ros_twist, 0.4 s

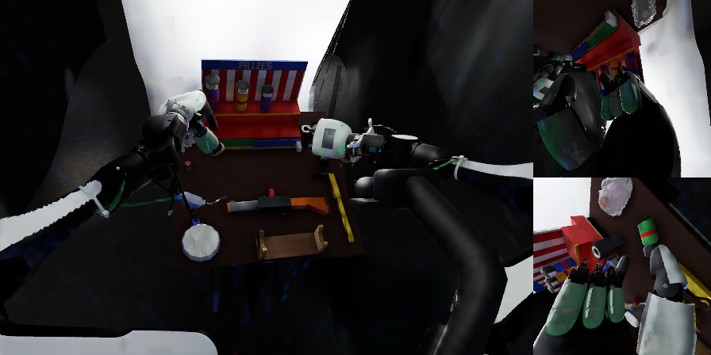R 505 -201 61, -3 2 -100, -47 -88 0, 42, tips 45 105 70, 47 39 75, 21 76 6, 35 73 -11, 48 72 -25. L 471 110 175, 5 -83 -55, 100 9 -4, 43, tips 31 -105 74, 31 -35 77, 20 -73 13, 36 -71 1, 49 -73 -16. Camera -34 159 800, 52 -20 -83, -16 -98 13

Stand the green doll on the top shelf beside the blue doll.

right_twist: {linear: {x: -0.001, y: 0.001, z: -0.029}, angular: {x: 0.00, y: -0.01, z: 0.01}}
right_gripper: {position: 0.049}
right_thumb: {thumb_x: 0.000, thumb_y: 0.000, thumb_z: 0.000}
right_index: {index_x: 0.000, index_y: 0.000, index_z: 0.000}
right_middle: {middle_x: 0.000, middle_y: 0.000, middle_z: 0.000}
right_ring: {ring_x: 0.000, ring_y: 0.000, ring_z: 0.000}
right_little: {little_x: 0.000, little_y: 0.000, little_z: 0.000}
left_twist: {linear: {x: 0.000, y: 0.000, z: 0.000}, angular: {x: 0.00, y: 0.00, z: 0.00}}
left_gripper: {position: 0.050}
left_thumb: {thumb_x: 0.000, thumb_y: 0.000, thumb_z: 0.000}
left_index: {index_x: 0.000, index_y: 0.000, index_z: 0.000}
left_middle: {middle_x: 0.000, middle_y: 0.000, middle_z: 0.000}
left_ring: {ring_x: 0.000, ring_y: 0.000, ring_z: 0.000}
left_little: {little_x: 0.000, little_y: 0.000, little_z: 0.000}
